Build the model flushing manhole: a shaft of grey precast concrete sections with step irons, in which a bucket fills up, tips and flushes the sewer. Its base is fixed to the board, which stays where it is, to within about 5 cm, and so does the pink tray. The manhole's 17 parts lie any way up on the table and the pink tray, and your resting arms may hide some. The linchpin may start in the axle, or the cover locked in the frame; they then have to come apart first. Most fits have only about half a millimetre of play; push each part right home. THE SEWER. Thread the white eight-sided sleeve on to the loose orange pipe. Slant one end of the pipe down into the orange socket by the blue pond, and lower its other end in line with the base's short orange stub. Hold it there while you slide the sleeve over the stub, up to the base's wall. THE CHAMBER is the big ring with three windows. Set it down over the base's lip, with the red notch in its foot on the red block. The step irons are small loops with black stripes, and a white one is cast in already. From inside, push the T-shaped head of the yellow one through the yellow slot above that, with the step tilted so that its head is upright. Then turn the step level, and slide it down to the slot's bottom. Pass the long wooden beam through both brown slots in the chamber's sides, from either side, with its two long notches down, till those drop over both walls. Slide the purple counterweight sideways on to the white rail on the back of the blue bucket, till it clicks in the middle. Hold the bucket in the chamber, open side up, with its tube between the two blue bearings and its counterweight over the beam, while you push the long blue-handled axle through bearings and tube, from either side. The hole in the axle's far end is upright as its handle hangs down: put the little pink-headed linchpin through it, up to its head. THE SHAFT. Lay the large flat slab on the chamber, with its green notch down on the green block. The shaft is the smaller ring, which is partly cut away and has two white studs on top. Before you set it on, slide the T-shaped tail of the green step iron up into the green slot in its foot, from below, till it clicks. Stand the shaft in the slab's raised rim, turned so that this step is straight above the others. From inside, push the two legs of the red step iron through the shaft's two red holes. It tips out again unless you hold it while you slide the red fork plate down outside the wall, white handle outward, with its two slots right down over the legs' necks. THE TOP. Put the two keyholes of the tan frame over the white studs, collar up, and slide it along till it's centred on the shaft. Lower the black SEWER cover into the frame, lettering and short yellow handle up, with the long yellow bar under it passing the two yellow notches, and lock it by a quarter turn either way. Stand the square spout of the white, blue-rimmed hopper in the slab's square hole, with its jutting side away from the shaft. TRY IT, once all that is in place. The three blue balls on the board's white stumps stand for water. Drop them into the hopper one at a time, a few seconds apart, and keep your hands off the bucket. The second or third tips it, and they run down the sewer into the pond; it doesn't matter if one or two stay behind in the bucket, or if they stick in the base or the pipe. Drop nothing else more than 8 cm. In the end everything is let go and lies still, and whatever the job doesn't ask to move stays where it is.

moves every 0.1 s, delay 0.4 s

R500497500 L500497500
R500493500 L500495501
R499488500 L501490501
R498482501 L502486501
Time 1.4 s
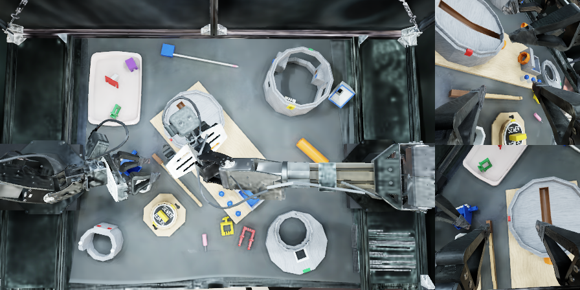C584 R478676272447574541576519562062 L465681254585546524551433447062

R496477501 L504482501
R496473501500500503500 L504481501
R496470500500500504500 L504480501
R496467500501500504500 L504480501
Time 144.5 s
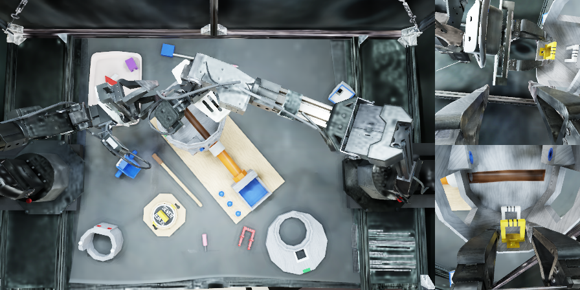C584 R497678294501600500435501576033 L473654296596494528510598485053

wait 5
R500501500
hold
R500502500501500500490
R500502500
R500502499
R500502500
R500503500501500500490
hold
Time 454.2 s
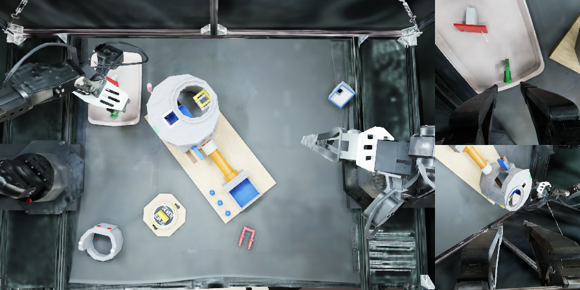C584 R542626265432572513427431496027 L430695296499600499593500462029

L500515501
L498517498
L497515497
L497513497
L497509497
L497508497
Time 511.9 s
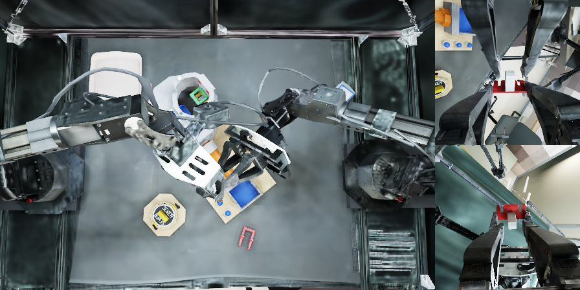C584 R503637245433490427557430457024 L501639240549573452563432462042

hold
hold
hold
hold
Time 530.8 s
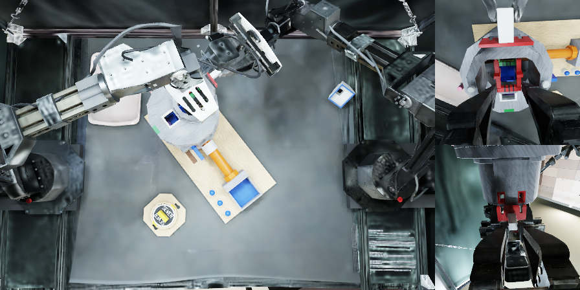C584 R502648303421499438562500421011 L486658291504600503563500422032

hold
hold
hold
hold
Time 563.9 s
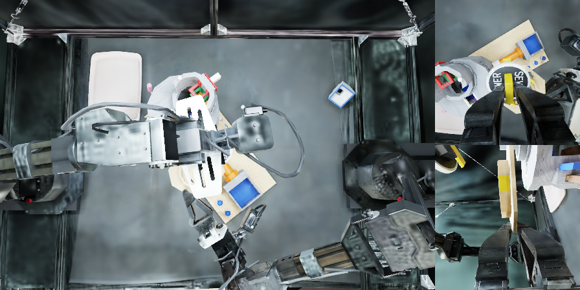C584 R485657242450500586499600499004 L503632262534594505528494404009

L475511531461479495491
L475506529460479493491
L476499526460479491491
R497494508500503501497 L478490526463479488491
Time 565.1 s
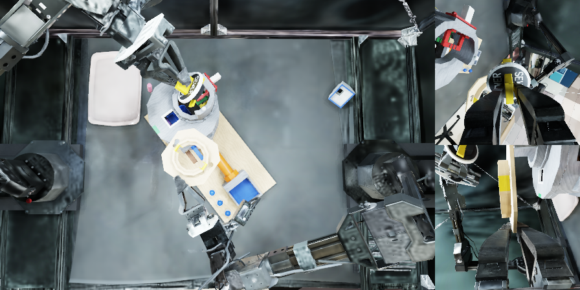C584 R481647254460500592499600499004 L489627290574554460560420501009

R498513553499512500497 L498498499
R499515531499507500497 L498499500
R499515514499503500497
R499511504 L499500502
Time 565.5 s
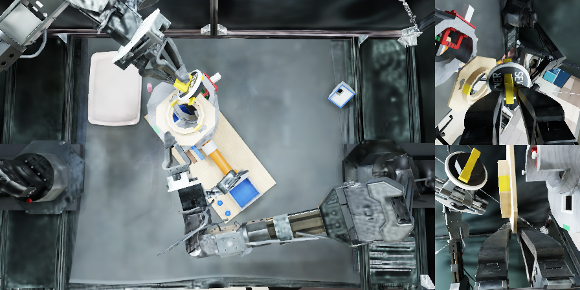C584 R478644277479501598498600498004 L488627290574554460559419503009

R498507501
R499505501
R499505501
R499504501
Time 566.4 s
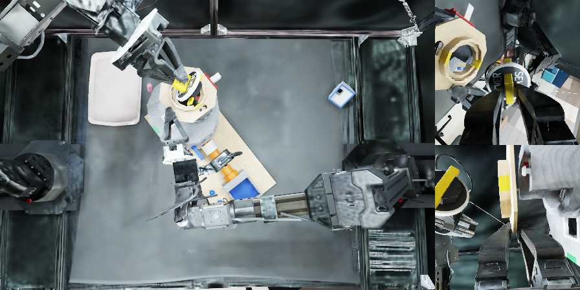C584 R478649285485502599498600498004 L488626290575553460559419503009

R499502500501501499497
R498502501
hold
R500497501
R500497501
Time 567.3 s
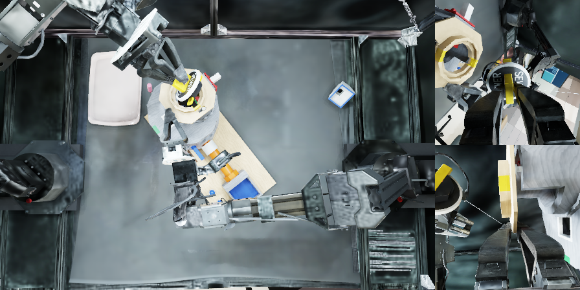C584 R477650285485502599499600498004 L488626290575553460559419503009

hold
hold
R500501501
R501503502
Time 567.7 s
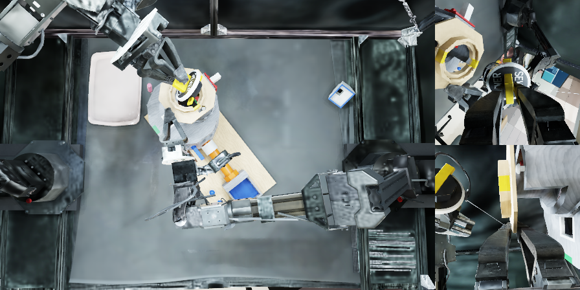C584 R477650285485501599499600498004 L488626290575553460559419503009

R501503501
R501503500
R500504500
R500504500
R500505500
R501505500
R501504500
R501504500
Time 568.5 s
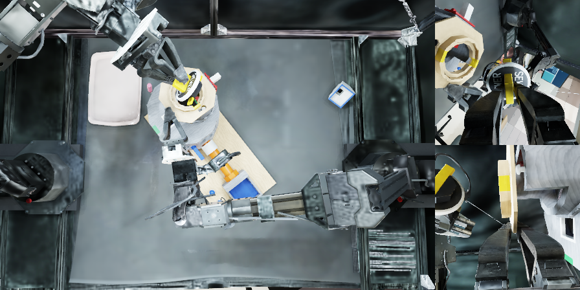C584 R477650285485501599499600498004 L488626290575553460559419503009

R501504500
R501504500
R501503500
hold
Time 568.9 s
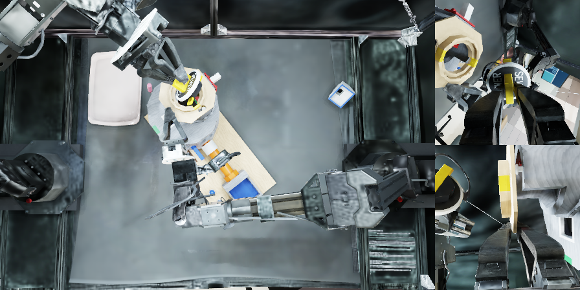C584 R477650285485501599498600498004 L488626290575553460559419503009

hold
hold
hold
hold
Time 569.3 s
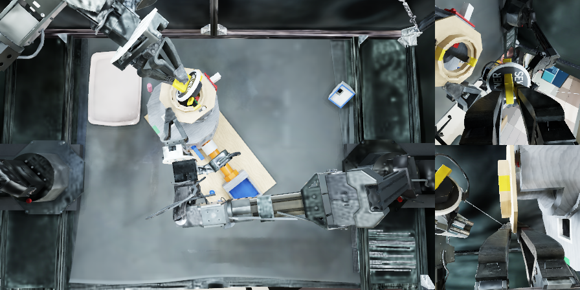C584 R477651285485501599499600499004 L488626290575553460559419503009

R500502500
R500503500
R500505500
R499507500
R499505499
R499503500
R500502500
hold
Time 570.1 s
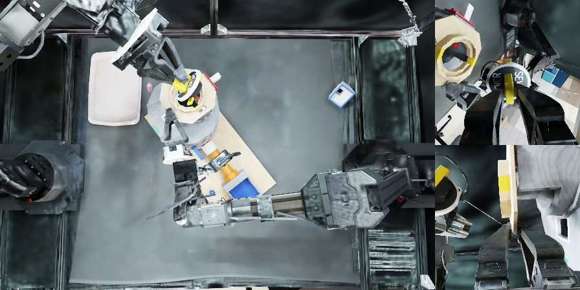C584 R477652285485501599498600498004 L488626290575553460559419503009

R502501501
R503500503
R505500504
R506499505
R507499506
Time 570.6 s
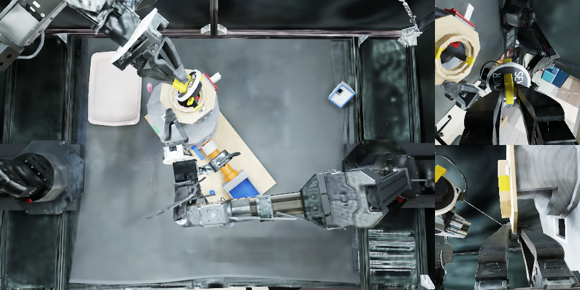C584 R477652285485501599499600499004 L488626290575553460559419503009

R508499507
R507499507
R506499507
R505499507498503501497
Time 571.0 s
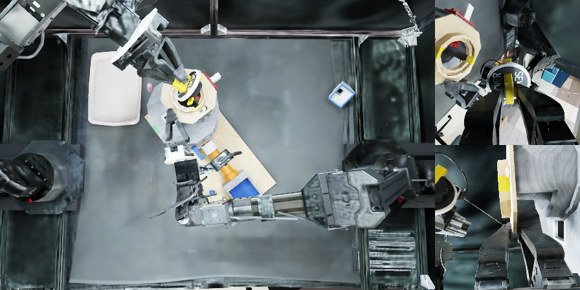C584 R478653285484500599500600500004 L488626290575553460559419503009

R505499507498503501497
R505499507498503501497
R505499507498503501497
R505499506498503501497
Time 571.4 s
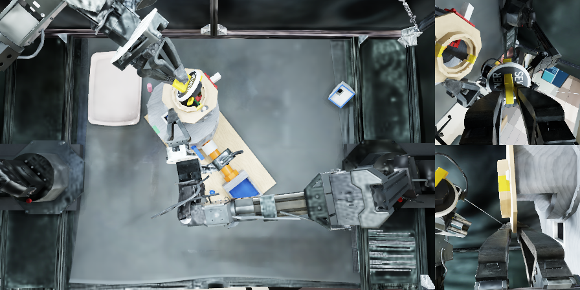C584 R478653285483500599499600500004 L488626290575553460559419503009

R504499506
R503499505
R502499503
R501500502
R500500502
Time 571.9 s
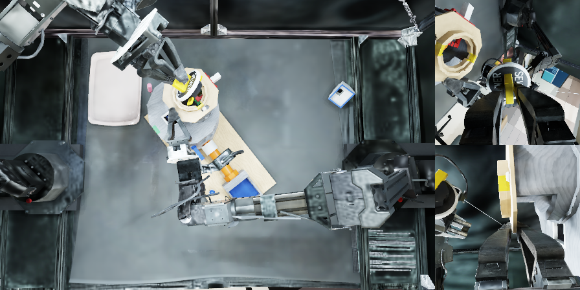C584 R479653286485501599499600499004 L488626290575553460559419503009

R500499502
hold
hold
hold
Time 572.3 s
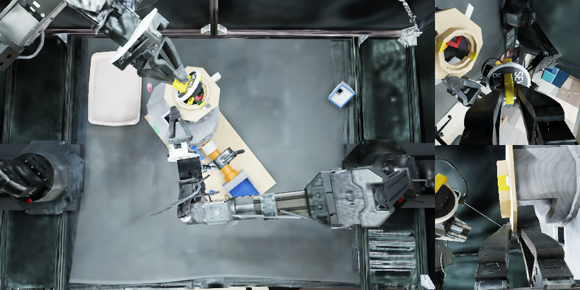C584 R480652287486501599499600499004 L488626290575553460559419503009

R500500501501500500516
R500500501501500500516
R500499500501499500511
R497499494
R497498493
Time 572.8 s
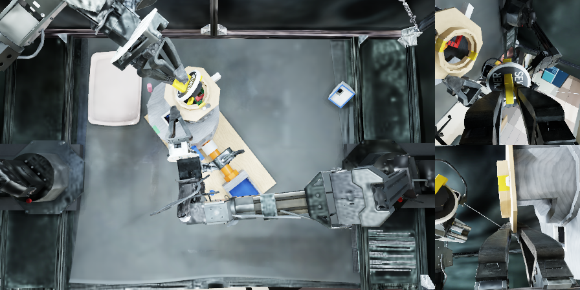C584 R480653287486502599498600498007 L488626290575553460559419503009

R498498494
R499499494
R499498496
R499498497
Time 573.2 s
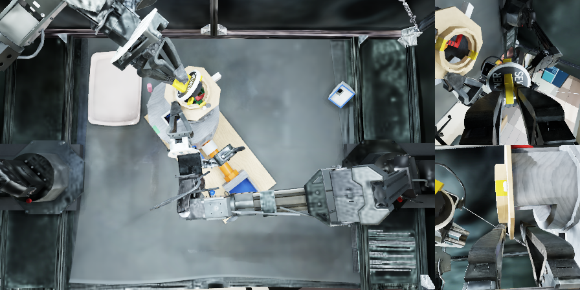C584 R480653289487502599498600498018 L488626290575553460559419503009

R500498499
R500498499
hold
hold
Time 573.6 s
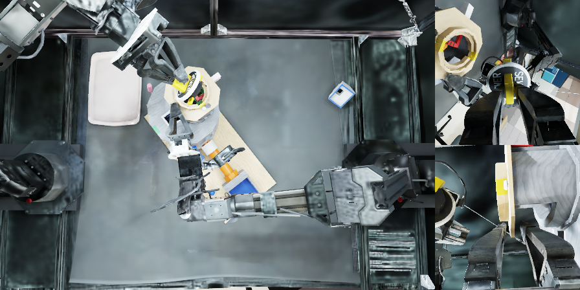C584 R480653288486501599499600498018 L488626290575553460559419503009

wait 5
L501497497506506499491
L502495496511511499491
L502494494520520500491
L503493492526526500491
L502500493530531500491
L501509495532532501491
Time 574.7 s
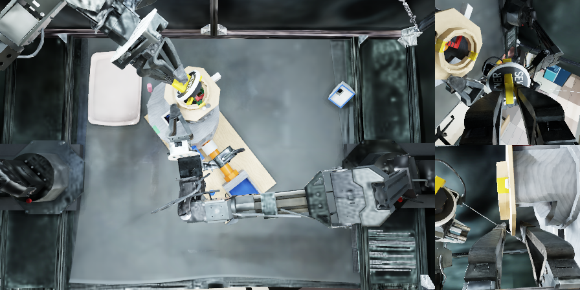C584 R480653287486501599499600498018 L488626290573555459558419496009

L500515499531533501491
L501517500530534502491
R500500497 L501517502529536502491
R501500493 L501516503528536502491
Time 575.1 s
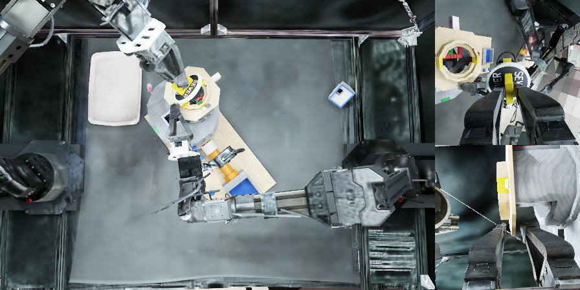C584 R480653287486501599499600498018 L488627288556571458545431443009

R501500485 L501513504527537503491
R501500479 L500512506526537504491
R502497475 L501510506524537505491
R502493473 L502508506523538505491
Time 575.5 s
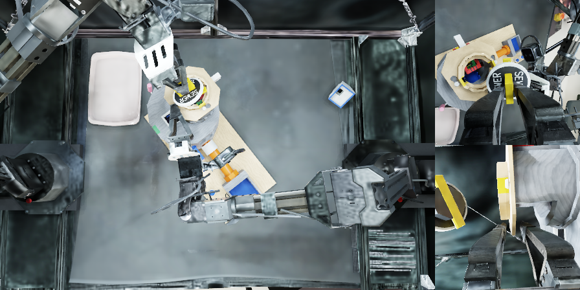C584 R480653287486501599499600499018 L488632289539584464515455412009

R501484481504498491500 L502505506522539506491
R499475491508496483500 L502503506522539507491
R498472503512494475500 L502504505520537509491
R497474512515494470500 L502505504519536510491
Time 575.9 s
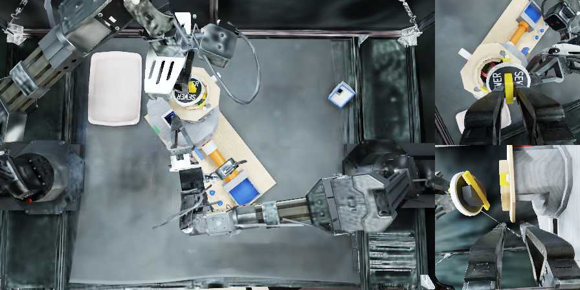C584 R481652279485501599499600499018 L488637291520595476470483406009

R497482513514495474500 L502508502512523507491
R499487513512497479500 L501511501507510504491
R499494508507498488500 L499507502503502501491
R500499505503499495500 L498502502
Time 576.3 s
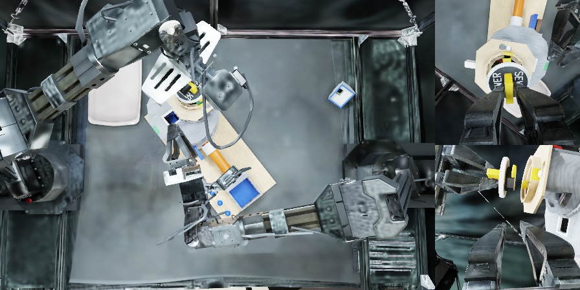C584 R480643276477493597526596513018 L489640293503600494428498431009

R500501504 L497496500
R500502504 L497495500
R500503503 L497496500
R501502504 L497496500
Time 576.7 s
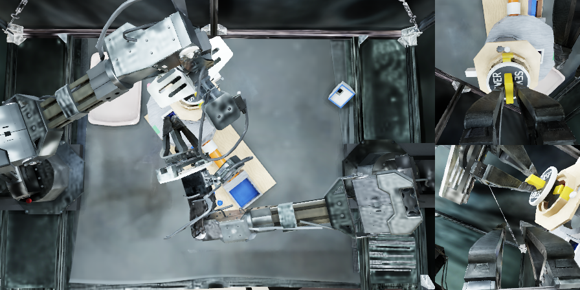C584 R479639278472487595541588524018 L490643293499600498422499438009

R500502503 L498495500
R500501502 L498496499
L499496500
L499498499
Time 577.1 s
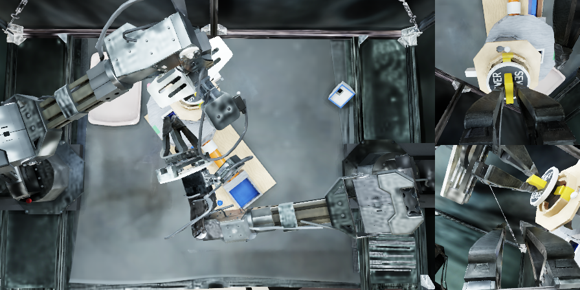C584 R479639278472487595541588524018 L490643293499600499422499438009

hold
hold
hold
hold
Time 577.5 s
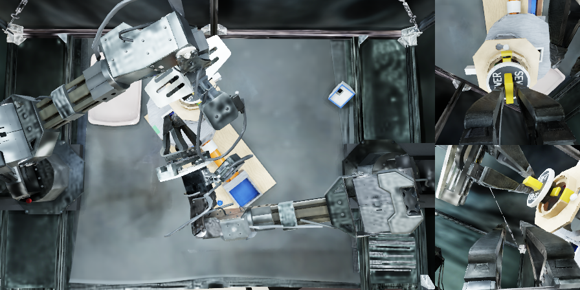C584 R479639279472487595542588524018 L489642293500600500422499438009

hold
L500501500501501501491
L500501500502502501491
L501501499501503501491
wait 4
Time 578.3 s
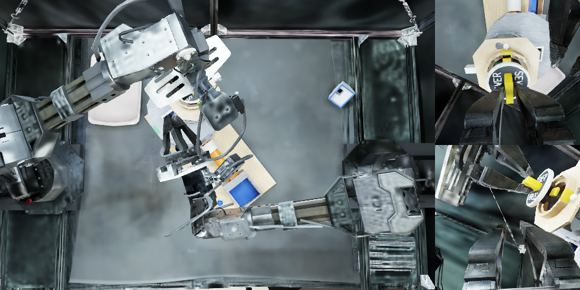C584 R479639279472487595542588524018 L489642293499600501422500438009

L501501501
L501502500
L501503500
L501503500
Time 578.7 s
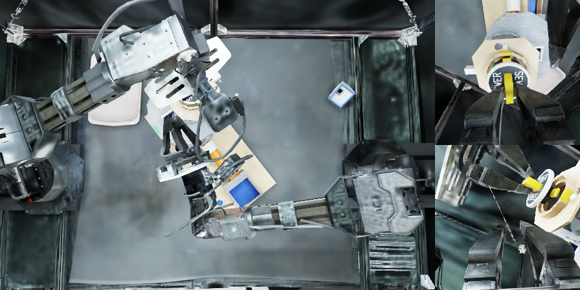C584 R479639279472487595542588524018 L489642293499600501421500439009

L500503500
L500504500
L500504500
L499504500
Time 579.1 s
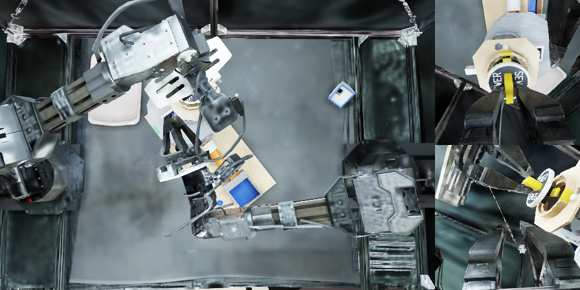C584 R479639279472487595542588524018 L490642293499600501421500439009

L499504500
L499504500
L499502500
hold
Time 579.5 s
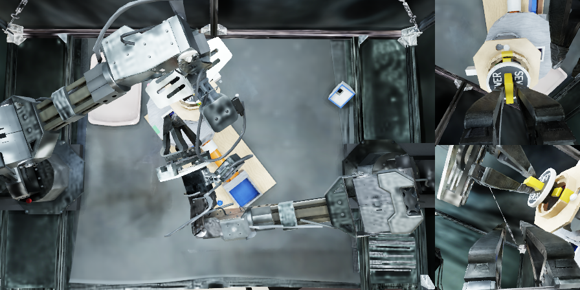C584 R479639279472487595542588524018 L490643293499600501421500439009

hold
hold
hold
hold
